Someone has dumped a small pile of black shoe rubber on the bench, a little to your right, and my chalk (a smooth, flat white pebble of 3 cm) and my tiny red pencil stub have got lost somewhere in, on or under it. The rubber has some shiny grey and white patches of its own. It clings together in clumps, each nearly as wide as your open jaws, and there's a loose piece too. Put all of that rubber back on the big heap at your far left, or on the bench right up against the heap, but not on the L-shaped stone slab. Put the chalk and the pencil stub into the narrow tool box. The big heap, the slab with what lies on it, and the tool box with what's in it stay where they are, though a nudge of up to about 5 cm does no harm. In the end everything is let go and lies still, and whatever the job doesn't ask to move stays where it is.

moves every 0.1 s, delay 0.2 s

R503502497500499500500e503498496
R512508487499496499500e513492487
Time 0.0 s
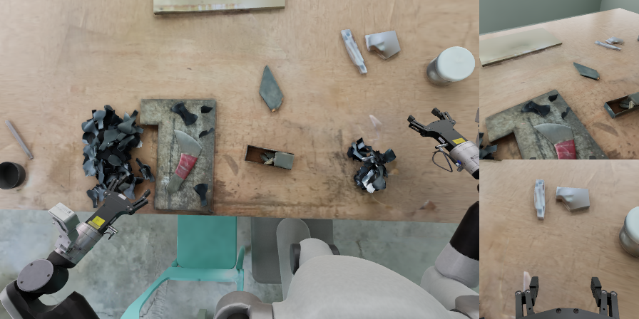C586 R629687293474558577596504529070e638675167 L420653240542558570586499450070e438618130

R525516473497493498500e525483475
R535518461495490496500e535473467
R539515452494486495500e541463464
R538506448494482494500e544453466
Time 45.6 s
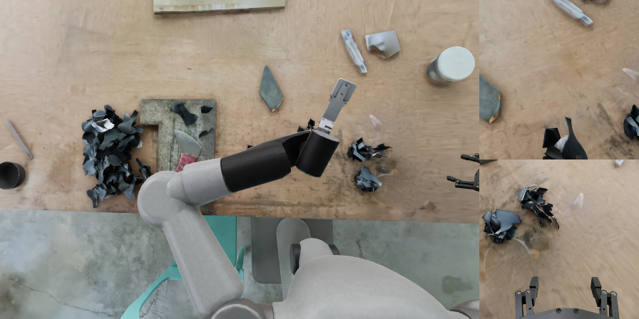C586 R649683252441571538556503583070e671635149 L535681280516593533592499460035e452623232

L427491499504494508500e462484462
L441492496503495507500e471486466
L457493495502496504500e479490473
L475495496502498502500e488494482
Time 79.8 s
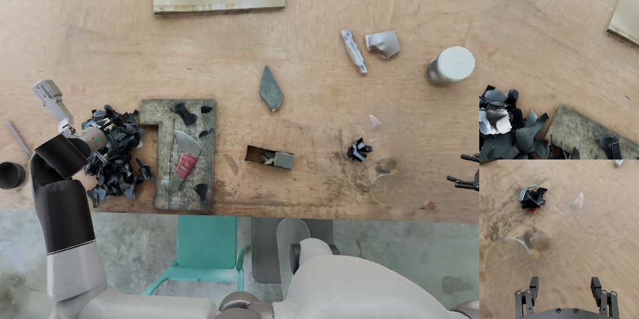C586 R649683252441571538556503583070e671635149 L386673281489587549584482551025e422608178

L459506434499482496500e504504461
L469505444500485496500e505503468
L477505453499488497500e505503475
L484504466499491498500e504502482
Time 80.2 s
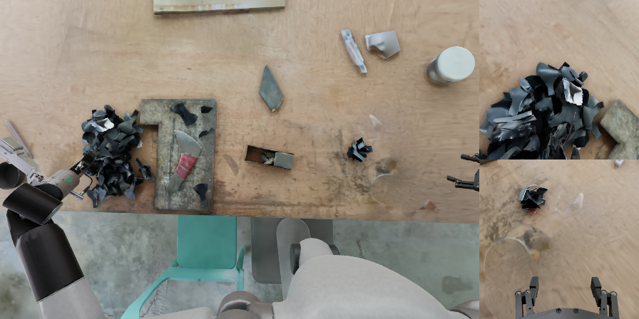C586 R649683252441571538556503583070e671635149 L369675255482588544567478571025e423609162

L492502481500495499500e503501490
L496501492e501500496
L499501497
hold
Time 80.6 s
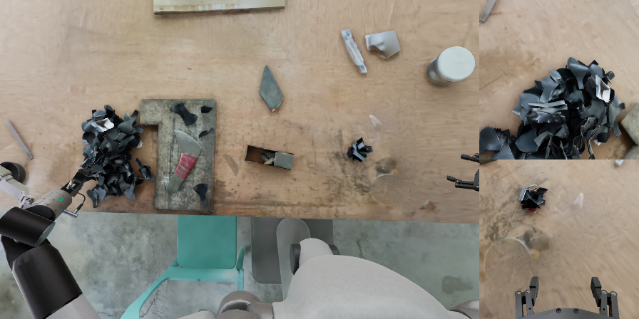C586 R649683252441571538556503583070e671635149 L365676245481589542560477577025e424610156

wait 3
L499506500499501500500
L500512500
L500516500499502500500
L500516499499503500500
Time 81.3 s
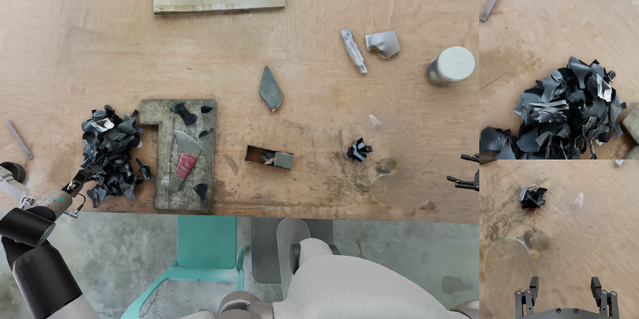C586 R649683252441571538556503583070e671635149 L364678245481589542561477576025e424610157

L500516499
L500516499500502500500
L500516500499503500500
L500511499e499494506
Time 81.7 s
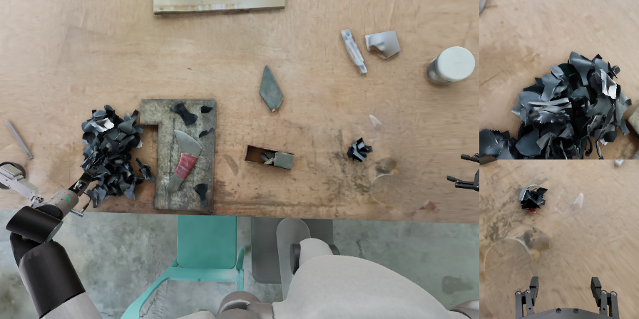C586 R649683252441571538556503583070e671635149 L365684245482589543563477574025e424609158

L501510500
L500514499499502500500
L500516500500503499500
L500516499499502500500
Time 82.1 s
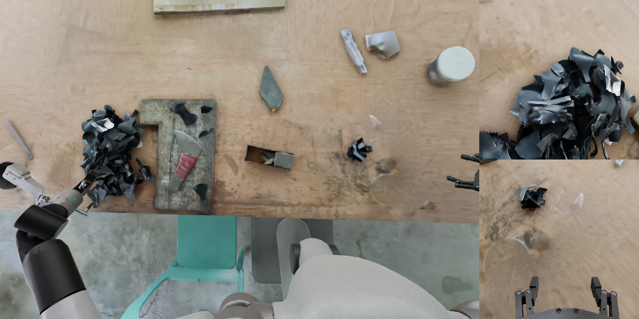C586 R649683252441571538556503583070e671635149 L365688245483589543565477572025e423608160

L500516498499502500500
L501516500499503500500
L501517499
L502513499
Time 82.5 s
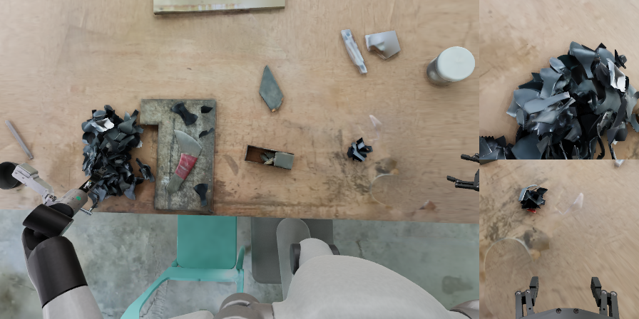C586 R649683252441571538556503583070e671635149 L364694245485589544567477570024e423608162

L503508498498502499531
L503506498498501499531
L502505497498500500521
L501503498
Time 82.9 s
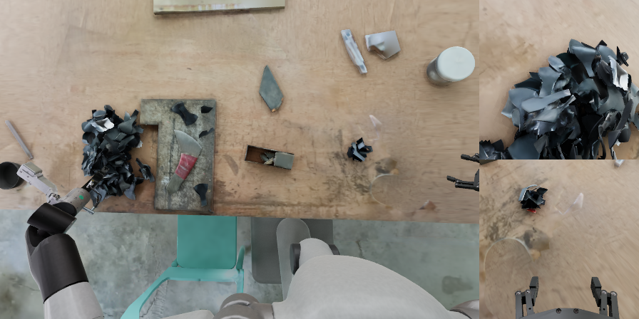C586 R649683252441571538556503583070e671635149 L364696246486589543568477570050e423608163

L501502498
L500502498
L500502498
L501495498
